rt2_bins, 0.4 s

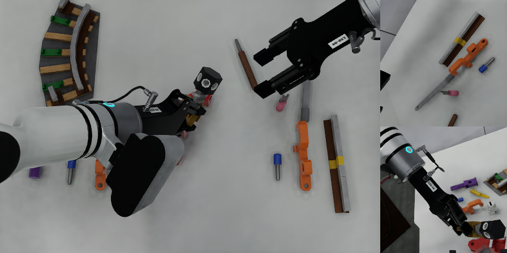R 373 -85 295, -18 70 -69, 94 -8 -32, 53. L 345 11 205, 37 -57 -73, -56 48 -67, 23. Camera 110 14 790, 35 0 -93, 0 -100 0

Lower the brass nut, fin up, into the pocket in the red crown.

0 128 128 128 126 17 241 37 136 131 116 114 155 178 255
